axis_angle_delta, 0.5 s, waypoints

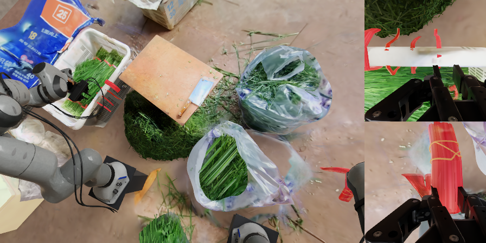R 395 -618 590, 1 1 -100, -23 97 1, 28. L 359 760 446, 0 -1 -100, -98 20 0, 22. Camera 213 -133 1444, 19 25 -95, 37 -91 -17

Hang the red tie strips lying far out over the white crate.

right position: 0.3 0.7 0.6; rotation: 0.31 0.00 0.95 0.5; gripper: 0.0
left position: 0.0 0.0 0.0; gripper: 2.2
